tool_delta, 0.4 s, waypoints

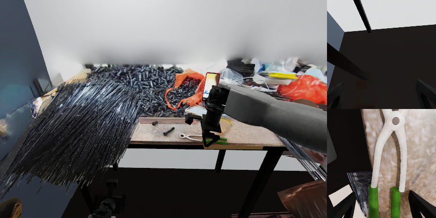R 181 467 526, -11 99 2, 15 0 99, 68. L -244 756 447, -12 61 78, 99 16 2, 89. Base. Camera 480, 0 52 86, 100 0 0

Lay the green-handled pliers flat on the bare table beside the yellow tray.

R499501499500500500501 B500500500
